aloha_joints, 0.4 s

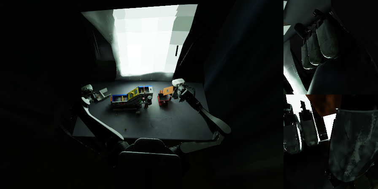R joints 5 -49 54 -46 -39 -17, 492 -184 218, 4 39 -92, -100 2 -3, 69, tips 27 118 76, 29 24 82, 27 73 8, 43 70 -3, 56 69 -17. L joints 69 -46 81 -75 -29 66, 473 500 94, 38 -41 -83, 73 68 0, 34, tips 26 -99 81, 27 -38 83, 22 -72 16, 38 -71 6, 54 -70 -5. Camera -198 31 1221, 54 4 -84, 9 -100 2
[1.207, -0.797, 1.420, -1.307, -0.507, 1.156, 0.36, 0.026, -0.099, 0.081, 0.027, -0.038, 0.083, 0.022, -0.072, 0.016, 0.038, -0.071, 0.006, 0.054, -0.070, -0.005, 0.095, -0.861, 0.951, -0.796, -0.683, -0.294, 0.73, 0.027, 0.118, 0.076, 0.029, 0.024, 0.082, 0.027, 0.073, 0.008, 0.043, 0.070, -0.003, 0.056, 0.069, -0.017]

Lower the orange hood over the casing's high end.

[1.207, -0.797, 1.420, -1.307, -0.507, 1.156, 0.42, 0.026, -0.099, 0.081, 0.027, -0.039, 0.082, 0.022, -0.072, 0.016, 0.037, -0.071, 0.006, 0.054, -0.070, -0.005, 0.167, -1.041, 1.059, -0.677, -0.686, -0.405, 0.26, 0.027, 0.118, 0.076, 0.029, 0.024, 0.082, 0.027, 0.073, 0.008, 0.043, 0.070, -0.003, 0.056, 0.069, -0.017]
